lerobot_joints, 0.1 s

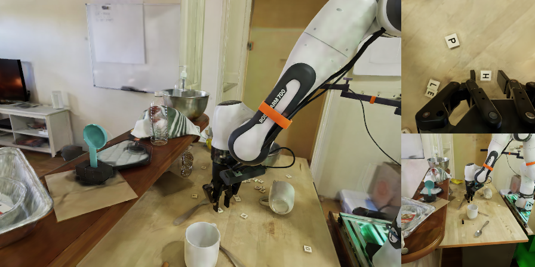R joints 2 16 -8 -137 4 152 34, 494 -59 25, -2 0 -100, 69 72 -1, 41. Camera 408 570 497, 25 -91 -34, -96 -28 5
{"j1.pos": 1.5, "j2.pos": 15.5, "j3.pos": -7.9, "j4.pos": -137.0, "j5.pos": 3.9, "j6.pos": 152.4, "j7.pos": 33.9, "grip.pos": 46}

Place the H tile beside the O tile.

{"j1.pos": 1.4, "j2.pos": 17.3, "j3.pos": -7.7, "j4.pos": -137.0, "j5.pos": 4.2, "j6.pos": 155.3, "j7.pos": 33.7, "grip.pos": 46}
